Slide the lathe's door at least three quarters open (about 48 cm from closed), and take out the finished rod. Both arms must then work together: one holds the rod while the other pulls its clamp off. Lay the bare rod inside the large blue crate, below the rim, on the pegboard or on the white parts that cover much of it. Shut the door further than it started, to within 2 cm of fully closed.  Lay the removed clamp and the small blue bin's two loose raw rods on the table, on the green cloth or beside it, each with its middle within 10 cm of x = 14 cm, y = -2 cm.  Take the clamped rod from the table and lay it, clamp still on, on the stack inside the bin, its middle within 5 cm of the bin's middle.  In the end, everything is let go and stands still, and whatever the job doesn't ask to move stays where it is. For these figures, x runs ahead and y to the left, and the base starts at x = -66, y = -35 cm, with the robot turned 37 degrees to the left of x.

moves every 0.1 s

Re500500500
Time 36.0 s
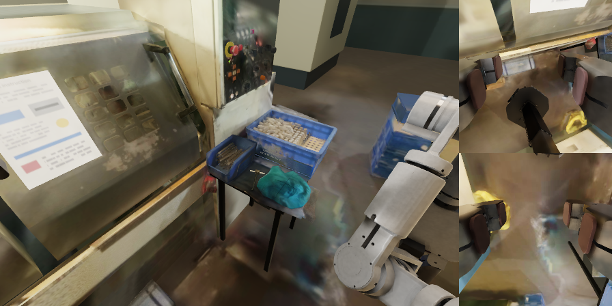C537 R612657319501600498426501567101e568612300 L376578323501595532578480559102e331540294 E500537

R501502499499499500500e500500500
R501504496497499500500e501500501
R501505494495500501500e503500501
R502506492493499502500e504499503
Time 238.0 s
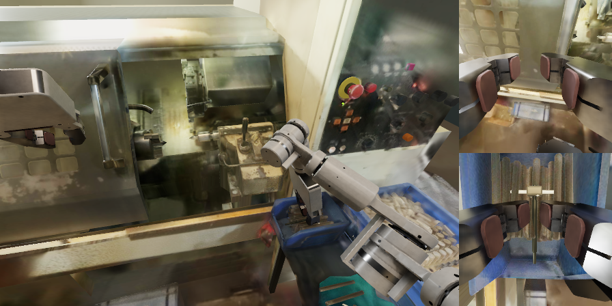C537 R581681385531595507519501402025e595603316 L400575362470572563593508536044e361525311 E500537

R499498500
hold
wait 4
R500498500500500500506 L498504503500500500477
R500497500500500500506 L496508507500500500477
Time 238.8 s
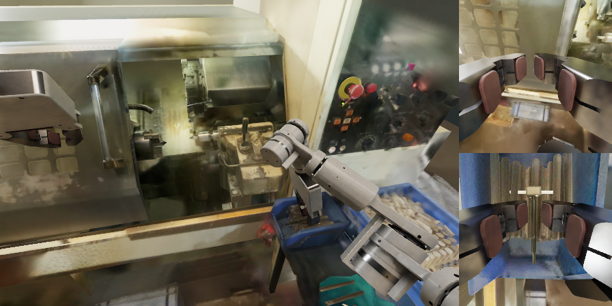C537 R581681385531595507519501402031e595603316 L400576362470572563593508536021e360527311 E500537

R499497500 L494510508
R499497500 L494510508e497516505
R499497500 L494510508e498518506
R499496500 L495511507
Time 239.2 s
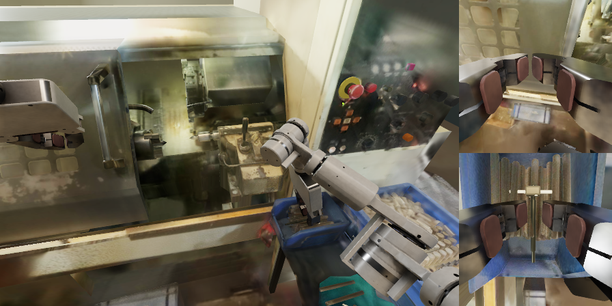C537 R581680385531595507519501402032e595603316 L398580366469572563593508536020e358532312 E500537

R499497499 L495510507
R498497500 L494509508
R499498500 L496505505
R498494500 L497506505e501513504
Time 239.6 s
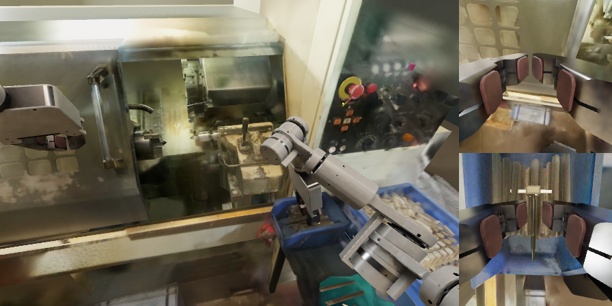C537 R580679384531595507519501402032e594602317 L395584369470572563593508536020e355536312 E500537

R496490499 L496509507e500517505
R495489499 L497512507
R495489499 L496510508
R495489500 L495510508
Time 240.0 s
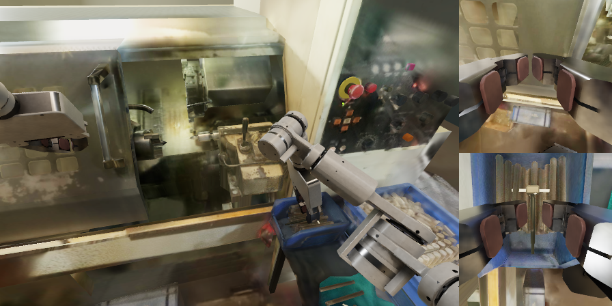C537 R579675384531595507519501402032e593600317 L394587372470572563593507536020e354541313 E500537

R494489500 L495510508
R494488499 L495510509e498517502
R497493499 L497507505e502515504
R496493498 L502504501
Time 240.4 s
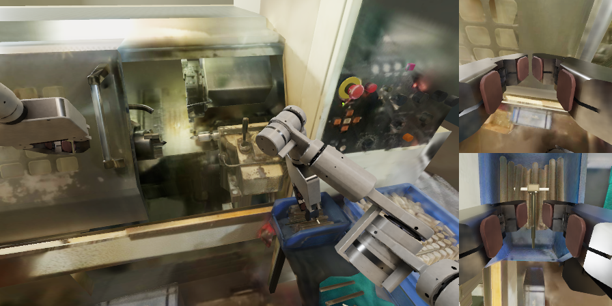C537 R577671383531595507519501402032e591598318 L392591375469572563593508536020e353547313 E500537

R493490496 L505500501
R492489496 L506499502
R492489496 L505500502
R492489496 L505500501500499500500
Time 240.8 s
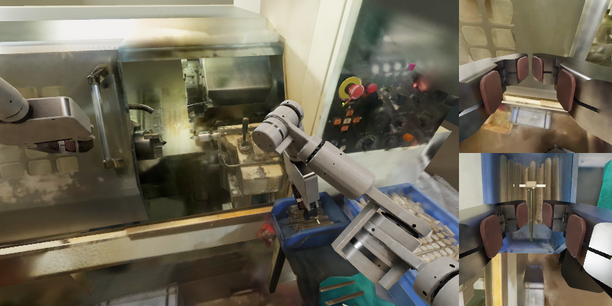C537 R574666381531595507519501402032e589596319 L395591376470572563593508536020e355547314 E500537

R492489496 L505500501e511502506
R495491492500500500518 L505500501e508504505
R498492489500500500518 L505501501
R500493488 L504500501
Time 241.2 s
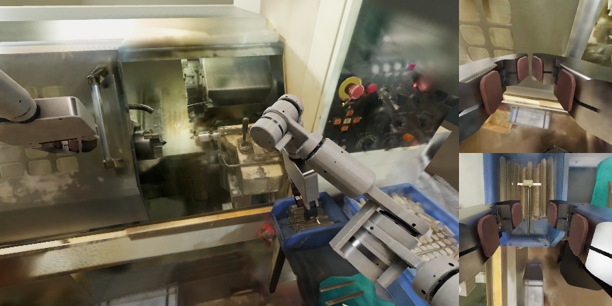C537 R572661378531595507519501402050e588595319 L396591376469572562593508537020e357547316 E500537

R500494488 L503500501
R499494488 L503500501
R499494488 L504500501500501500500
R500494490 L504500501
